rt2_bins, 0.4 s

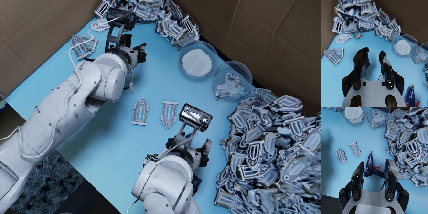R 412 -28 133, 65 -10 -76, -11 -99 4, 59. L 608 214 126, 76 0 -66, 9 -99 11, 28. Camera 202 -20 1022, 28 11 -95, 37 -93 0

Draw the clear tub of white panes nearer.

0 115 96 143 129 119 111 127 138 104 121 119 128 146 196
